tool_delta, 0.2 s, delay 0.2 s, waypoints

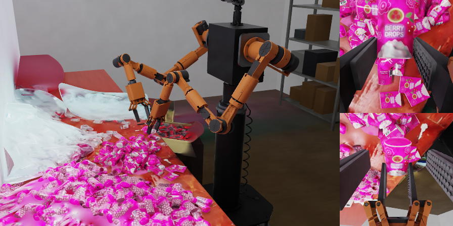R -134 666 1728, 28 91 -29, 71 0 71, 63. L -88 709 1682, -29 92 27, 70 1 71, 40. Camera 910, 0 34 94, 100 0 0

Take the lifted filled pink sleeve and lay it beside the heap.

R499499525500500499499 L496498502501500498488
